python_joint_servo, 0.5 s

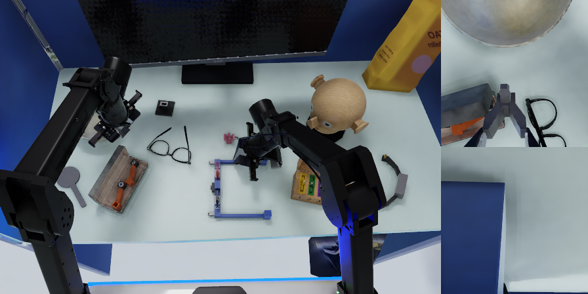R joints 23 126 88 -40 -28 116, 394 -60 15, 1 50 -87, -100 2 0, 8. L joints -10 118 110 -72 -8 -62, 433 242 136, 17 11 -98, 78 -63 7, 31. Camera -4 -5 864, 46 -1 -89, -2 -100 0
right.servo_j([0.395, 2.193, 1.540, -0.693, -0.484, 2.018])
right.gripper.move(0.008)
left.servo_j([-0.169, 2.054, 1.918, -1.260, -0.145, -1.087])
left.gripper.move(0.031)

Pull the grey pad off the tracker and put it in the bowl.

right.gripper.move(0.000)
left.servo_j([0.003, 2.171, 1.967, -1.007, -0.267, -0.673])
left.gripper.move(0.000)
